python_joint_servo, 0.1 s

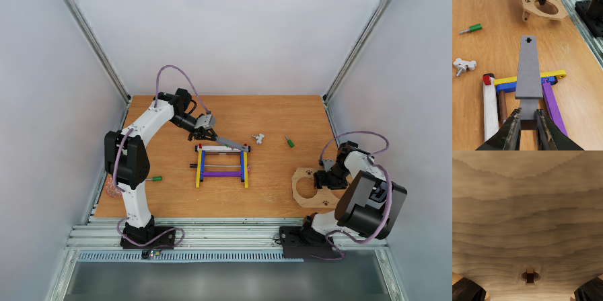R joints -27 83 47 -56 1 -26, 187 -406 51, -5 1 -100, -3 -100 0, 64. L joints -17 115 100 -70 57 82, 340 52 201, -20 -81 -55, -97 22 4, 14. Camera -107 4 858, 51 0 -86, 0 -100 0
right.servo_j([-0.471, 1.454, 0.824, -0.981, 0.023, -0.451])
right.gripper.move(0.064)
left.servo_j([-0.298, 2.012, 1.754, -1.228, 0.988, 1.426])
left.gripper.move(0.014)

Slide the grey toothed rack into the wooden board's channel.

right.servo_j([-0.434, 1.430, 0.874, -1.043, 0.010, -0.170])
right.gripper.move(0.023)
left.gripper.move(0.000)
